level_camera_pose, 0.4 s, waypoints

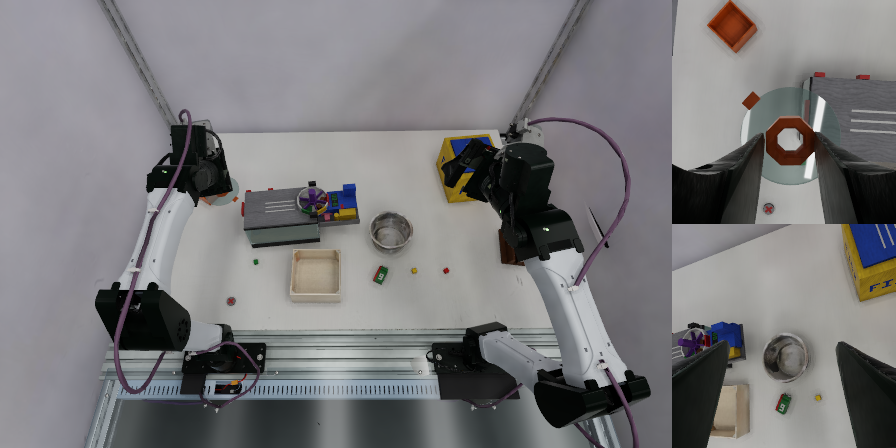R 258 607 484, -8 37 93, 92 38 -7, 85. L -299 717 540, -9 72 69, 98 -4 17, 38. Camera 966, -2 86 51, 100 2 0
R565652371492537593592538493085 L425679385491572569598496517038

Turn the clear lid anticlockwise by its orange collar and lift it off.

L406701385484568571597500522000
